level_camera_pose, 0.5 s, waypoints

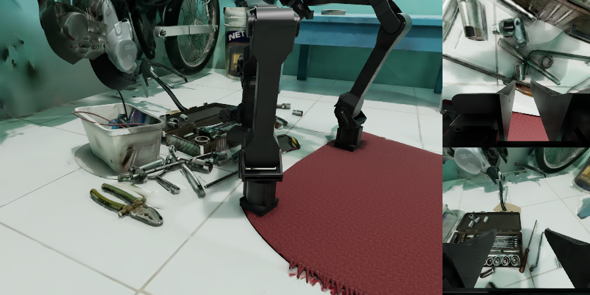R 142 120 1156, -56 66 50, 67 1 74, 86. L 76 359 801, -5 100 5, 42 -2 91, 26. Camera 409, 0 40 92, 100 0 0
R536530539444566550567501574086 L519590450495600505542498591026

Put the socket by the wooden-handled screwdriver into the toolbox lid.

R535530539443566550567502574086 L519598450494600505546498589027
